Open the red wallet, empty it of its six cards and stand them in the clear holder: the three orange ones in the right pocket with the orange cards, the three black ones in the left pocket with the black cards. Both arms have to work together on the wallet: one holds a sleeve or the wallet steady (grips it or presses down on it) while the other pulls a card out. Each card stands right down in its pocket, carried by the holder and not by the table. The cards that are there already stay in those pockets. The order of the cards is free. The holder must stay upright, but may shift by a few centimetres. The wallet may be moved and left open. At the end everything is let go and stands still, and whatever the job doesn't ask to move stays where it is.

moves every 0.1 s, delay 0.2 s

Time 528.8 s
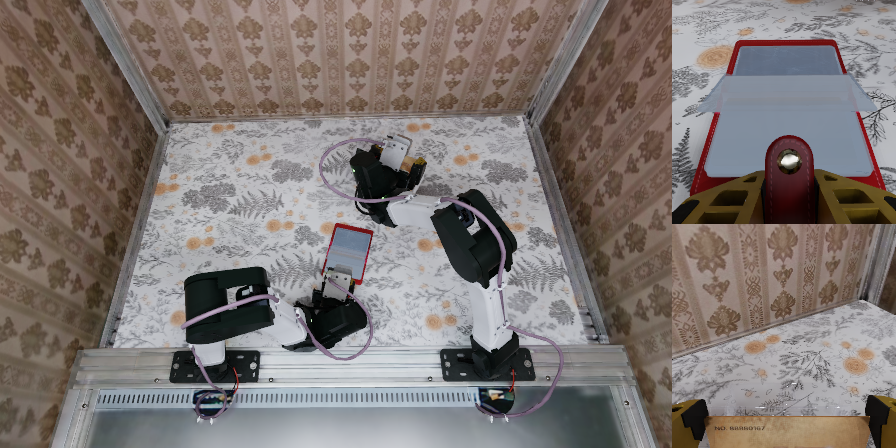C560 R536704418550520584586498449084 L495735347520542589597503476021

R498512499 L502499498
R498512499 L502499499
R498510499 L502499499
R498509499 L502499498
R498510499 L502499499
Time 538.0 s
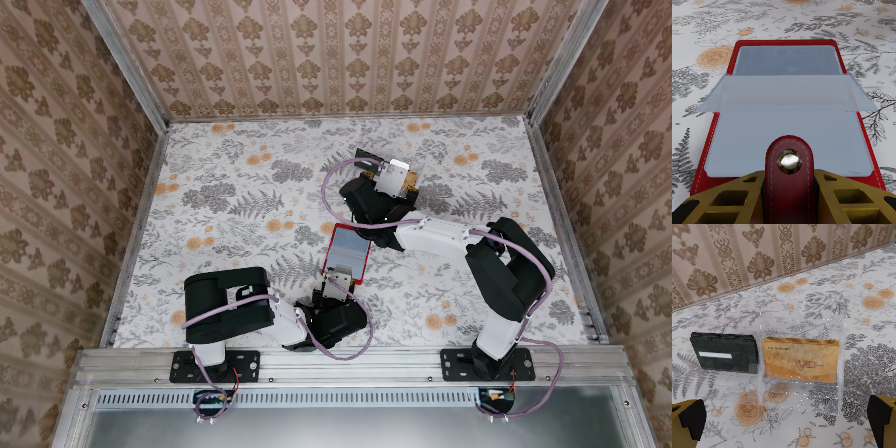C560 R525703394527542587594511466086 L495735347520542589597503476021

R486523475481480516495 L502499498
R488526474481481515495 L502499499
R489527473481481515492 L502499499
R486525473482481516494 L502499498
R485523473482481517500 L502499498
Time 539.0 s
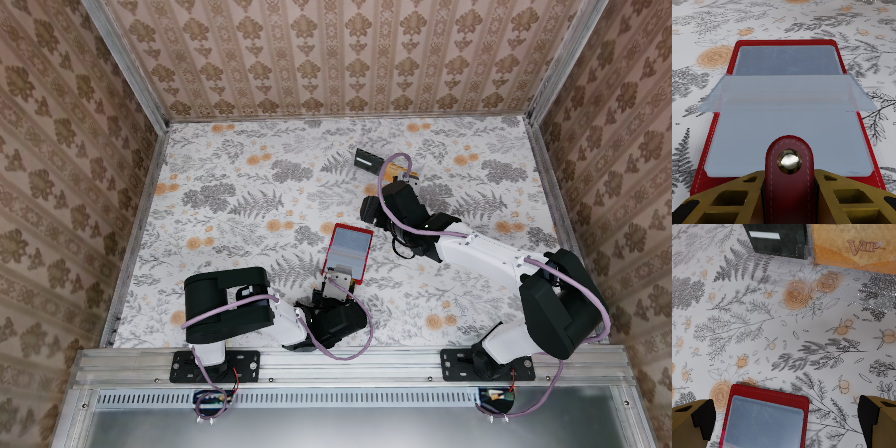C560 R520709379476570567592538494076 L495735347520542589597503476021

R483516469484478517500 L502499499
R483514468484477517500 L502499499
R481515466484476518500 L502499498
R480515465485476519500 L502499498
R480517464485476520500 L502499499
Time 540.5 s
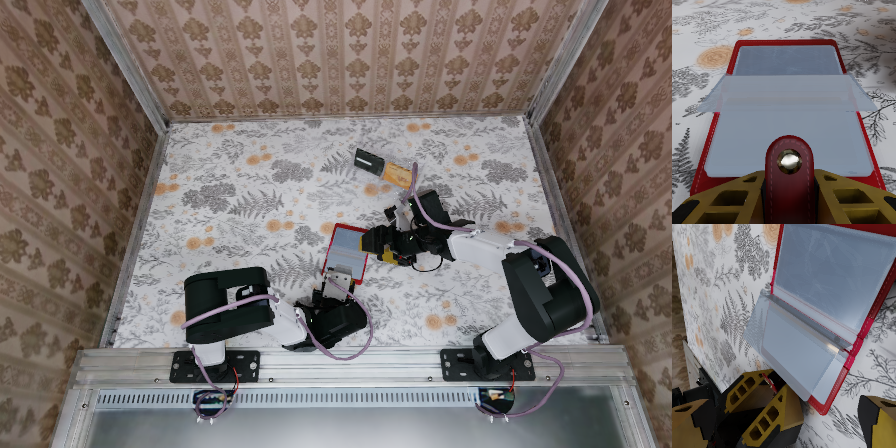C560 R511722356422562507562578505076 L495735347520542589597503476021

R490507490497493508500 L502499498
R490507491498493507500 L502499498
R490509491497494506500 L502499499
R490510490496494506500 L502499499
R491508489496494506500 L502499499
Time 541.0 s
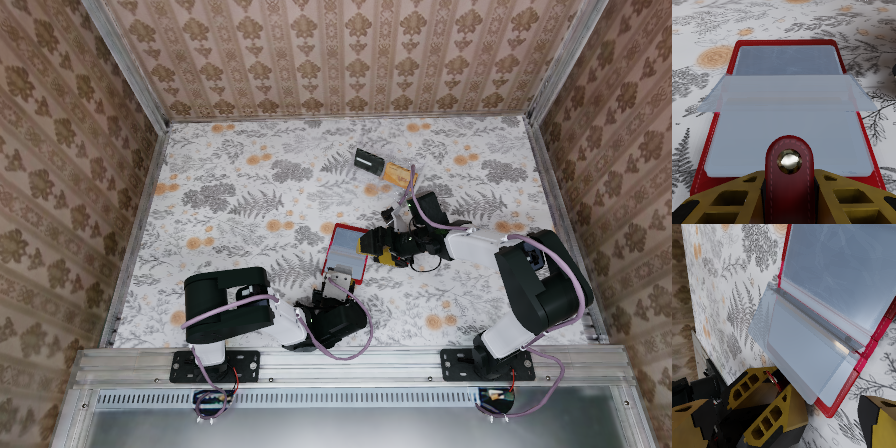C560 R510723356419558504558581507076 L495735347520542589597503476021

R492506488496494506500 L502499499
R493506488496495505500 L502499499
R493506487495495505500 L502499498
R494506487495495505500 L502499498
R494507487495495505500 L502499499
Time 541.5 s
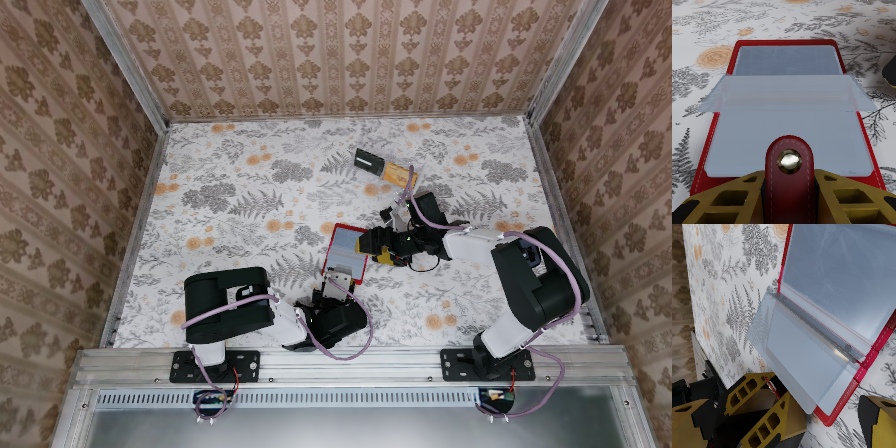C560 R509724357419558504558581508076 L495735347520542589597503476021

R494507487495495505500 L502499499
R495507487495495505500 L502499499
R495507487495494505500 L502499498
R495507487495494504500 L502499499
R495507487495495504500 L502499499
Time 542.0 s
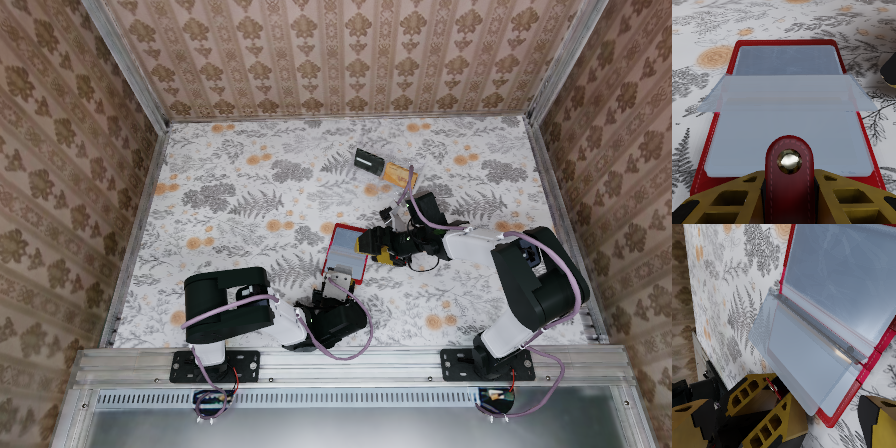C560 R509724357418558504558581508076 L495735347520542589597503476021

R495507487494495504500 L502499498
R495507487494495504500 L502499498
R494508487495495504500 L502499499
R493508487495494505500 L502499499
R493508487495495504500 L502499498
R493508487495495504500 L502499499
R492508487495495505500 L502499499
R492509488495495505500 L502499499
R493509488495495504500 L502499498
R493510487495495504500 L502499499
R493509487495495504500 L502499499
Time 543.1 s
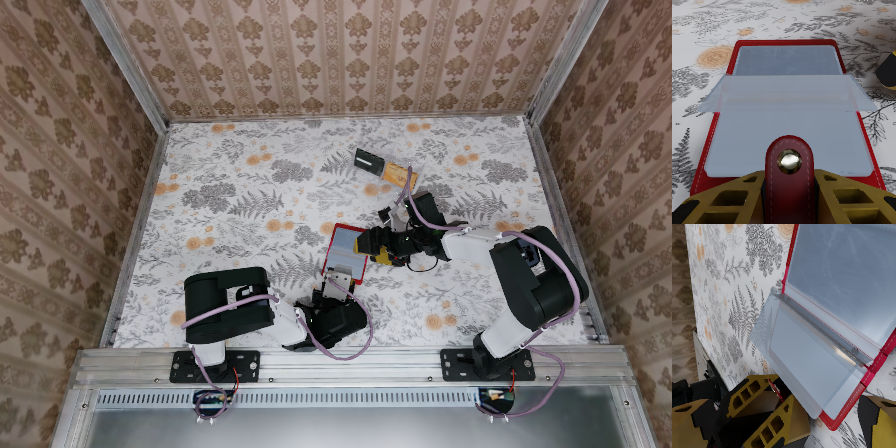C560 R508724357418557504557582508076 L495735347520542589597503476021

R494509488495495504500 L502499499
R495509488495495504500 L502499499
R495509488495495504500 L502499498
R495508488495495504500 L502499499
R495508488495495504500 L502499499
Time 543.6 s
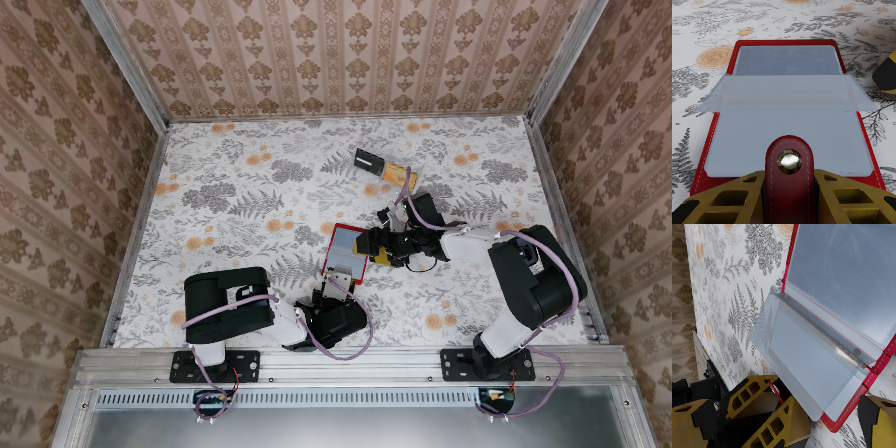C560 R508724356418557504557582508076 L495735347520542589597503476021

R495508488495495504500 L502499499
R495508488495495504500 L502499499
R495508488495495504500 L502499498
R496506488495496504500 L502499499
R496502491497496504500 L502499499
R497498495499498503500 L502499499
R497497497499498502500 L502499499
R498498497 L502499498
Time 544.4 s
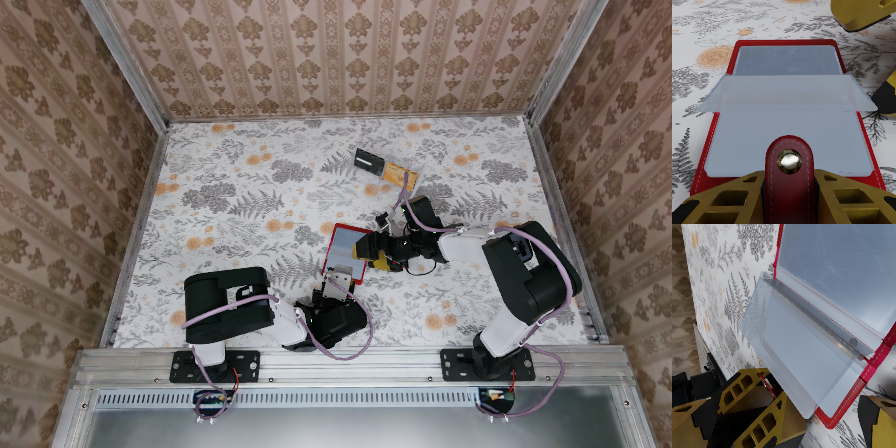C560 R507727354417556499556583507076 L495735347520542589597503476021

R498498497 L502499498
R499498497 L502499499
R499498497 L502499499
R499499497 L502499499
R499499497 L502499499
R499498498 L502499499
R499498498 L502499499
R499499498 L502499498
R499499498 L502499499
R493498499 L502499499
R487498500 L502499499
R482497502 L502499498
R480494507 L502499498
R482487512502501502500 L502499499
R485482513503502502500 L502499499
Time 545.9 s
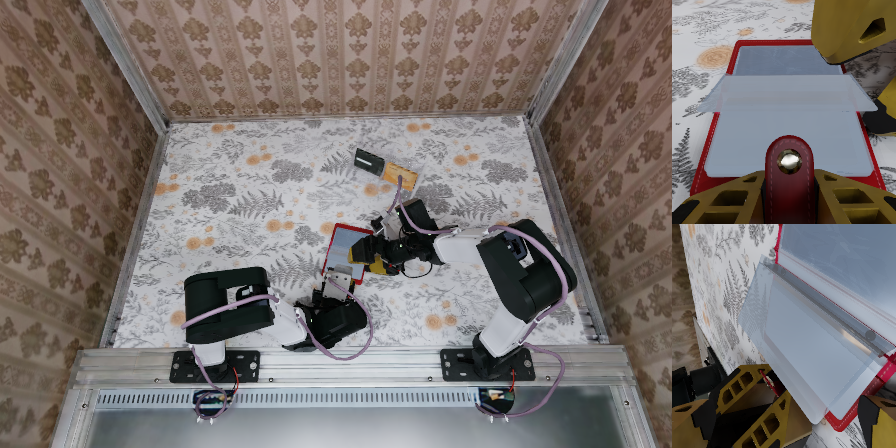C560 R504728352417556495555583506076 L495735347520542589597503476021

R491479514503502501500 L502499499
R494476515503502501500 L502499498
R498474520503502500500 L502499499
R501473523503502500500 L502499499
R505476530503501500505 L502499499
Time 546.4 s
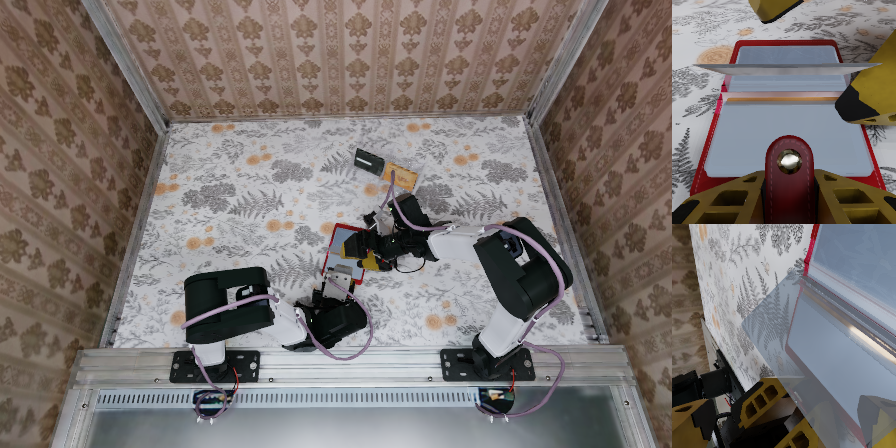C560 R500724354416554495554584505076 L495735347520542589597503476021

R509482534502501500505 L502499499
R508490526 L502499499
R507502519499498499505 L502499498
R506508513498497499505 L502499498
R505507516 L502499499
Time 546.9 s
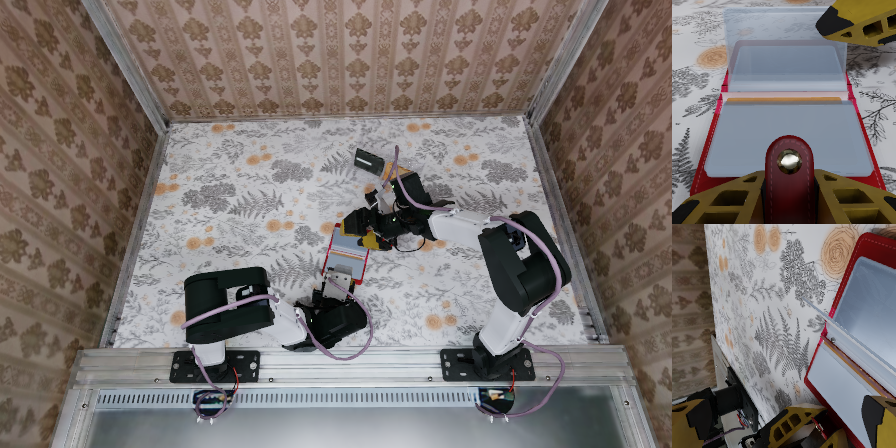C560 R501718365416554500554584507081 L495735347520542589597503476021

R505502513 L502499499
R504501511 L502499499
R503501508501498502500 L502499499
R503502509 L502499498
R503500508 L502499498
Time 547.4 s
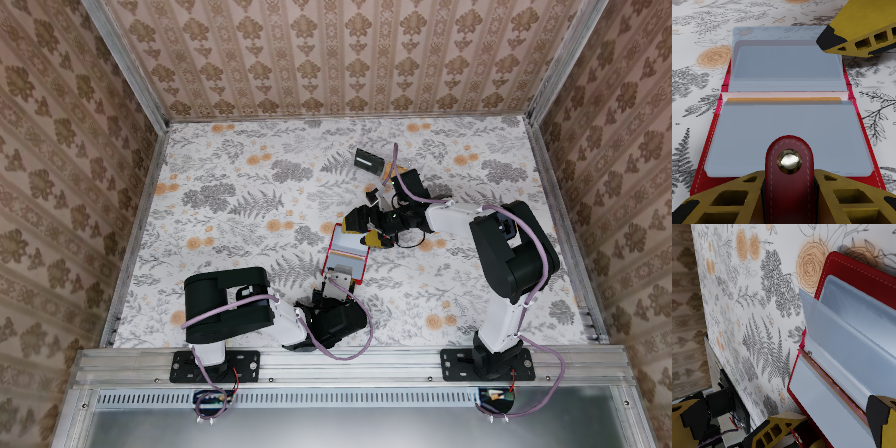C560 R502722368417556498555583505085 L495735347520542589597503476021

R502499509502499502500 L502499499
R502498510503499502500 L502499499
R502500512503499502500 L502499499
R502500513503499503500 L502499499
R501497512504498503500 L502499498
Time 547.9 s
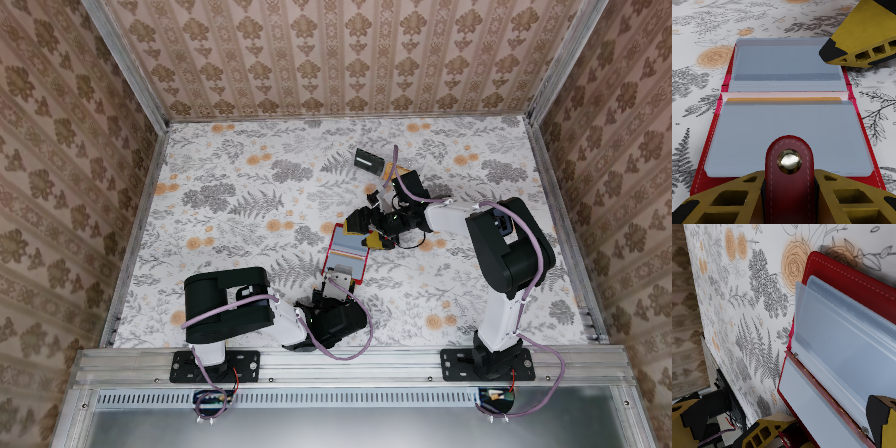C560 R503725369417556497556583504085 L495735347520542589597503476021

R500494511504498503500 L502499499
R499493509504498502500 L502499499
R500494508503499502500 L502499499
R500494508503499502500 L502499499
R500494508503499502500 L502499498
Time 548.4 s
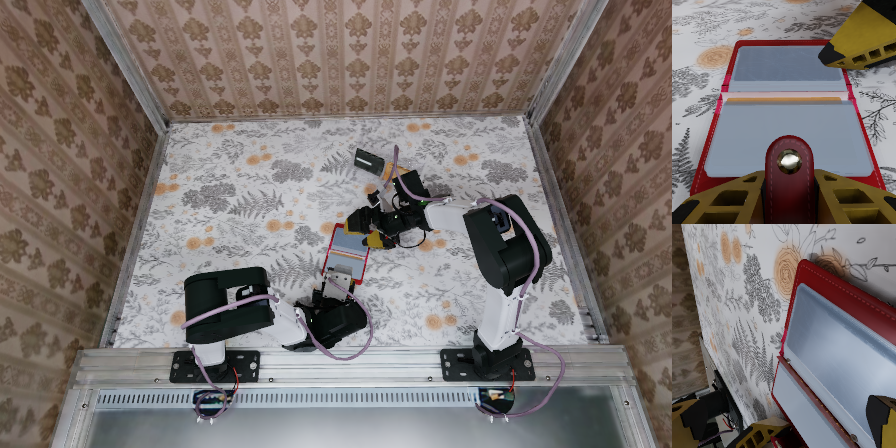C560 R503727370417556496556583504085 L495735347520542589597503476021

R500494508503499502500 L502499498
R500494508503499502500 L502499499
R500494508503499502500 L502499499
R500494506502499502500 L502499499
R500496503 L502499498
L502499498
L502499499
